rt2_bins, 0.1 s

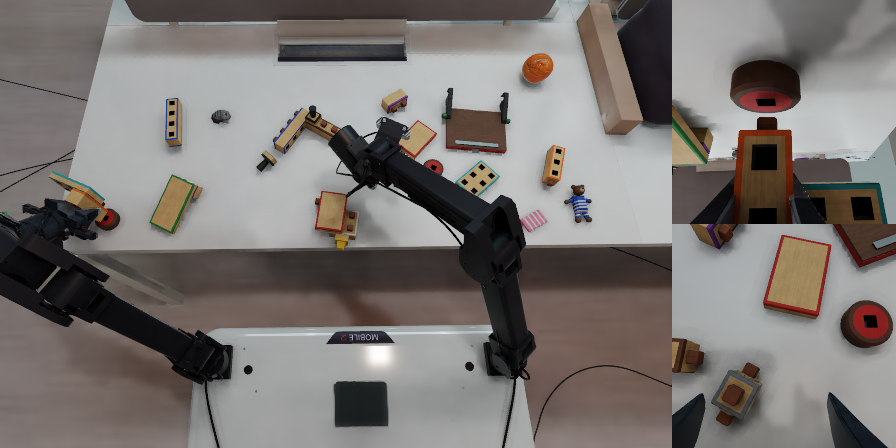R 435 -68 79, 54 -32 -78, -49 -87 2, 81. L 320 595 80, 65 -27 -71, 40 92 1, 31. Camera -42 57 907, 36 -1 -93, -1 -100 1

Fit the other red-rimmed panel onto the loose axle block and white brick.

0 137 121 127 127 126 123 21 128 128 127 128 128 128 255
